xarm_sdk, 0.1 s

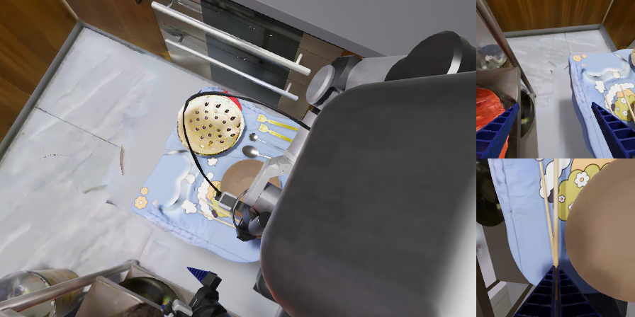R 141 8 63, 15 24 -96, -6 -97 -25, 5. L 233 218 205, 79 -12 -60, -15 -99 1, 103. Camera 166 16 1093, 8 -17 -98, -90 -43 0
right.set_servo_cartesian([141.1, 8.3, 62.9, -165.3, -7.7, -5.5])
right.set_gripper_position(44)
left.set_servo_cartesian([233.3, 217.6, 205.1, 179.0, -53.2, -7.6])
left.set_gripper_position(850)

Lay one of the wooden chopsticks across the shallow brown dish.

right.set_servo_cartesian([133.4, -39.6, 88.1, -164.8, -7.6, -7.9])
right.set_gripper_position(0)
